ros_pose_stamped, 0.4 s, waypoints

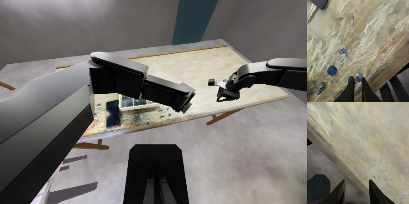R 482 -340 94, 0 0 -100, 91 -41 0, 31. L 434 -102 47, 1 -1 -100, -69 -72 0, 9. Base. Camera 220 27 497, 51 0 -86, 0 -100 0
right_pose: {position: {x: 0.4817, y: -0.3401, z: 0.0941}, orientation: {x: -0.839, y: -0.544, z: 0.000, w: 0.002}}
right_gripper: {position: 0.0313}
left_pose: {position: {x: 0.4336, y: -0.1018, z: 0.0467}, orientation: {x: 0.928, y: -0.373, z: 0.008, w: 0.001}}
left_gripper: {position: 0.0092}
base: {forward: 0.0000, left: 0.0000, turn_left: 0.000}

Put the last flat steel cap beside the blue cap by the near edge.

right_pose: {position: {x: 0.4817, y: -0.3400, z: 0.0940}, orientation: {x: -0.839, y: -0.544, z: 0.001, w: 0.003}}
right_gripper: {position: 0.0322}
left_pose: {position: {x: 0.4329, y: -0.1034, z: 0.0312}, orientation: {x: 0.928, y: -0.373, z: 0.005, w: 0.002}}
left_gripper: {position: 0.0026}
